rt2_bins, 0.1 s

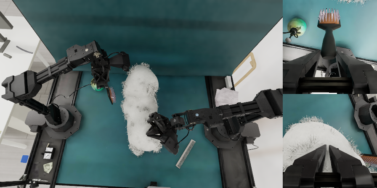R -99 -28 277, -19 71 -68, 48 67 56, 0. L 118 189 344, 0 6 -100, -97 -23 -2, 22. Camera -256 8 1010, 43 1 -90, 5 -100 2

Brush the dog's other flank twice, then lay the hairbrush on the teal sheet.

0 128 128 128 127 128 128 255 128 128 128 128 128 128 255
